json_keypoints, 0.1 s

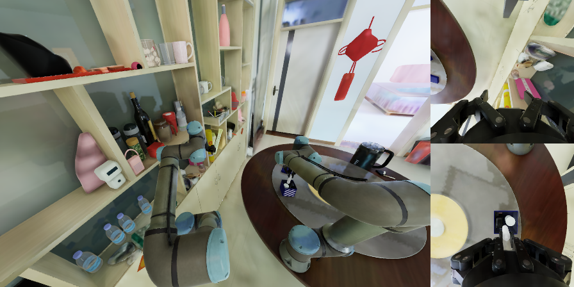R 426 -371 191, 0 0 -100, -2 100 0, 20. L 369 237 422, 48 3 -87, -2 100 2, 88. Camera -338 14 974, 82 17 -55, 16 -98 -8
{"right": {"points": [426.5, -371.1, 311.3, 426.9, -390.5, 191.2, 426.0, -350.9, 191.3]}, "left": {"points": [310.8, 233.2, 526.9, 368.1, 290.5, 423.4, 369.7, 182.9, 420.7]}}

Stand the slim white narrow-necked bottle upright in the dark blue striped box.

{"right": {"points": [427.5, -368.2, 298.2, 427.4, -379.6, 178.2, 426.8, -355.4, 178.3]}}
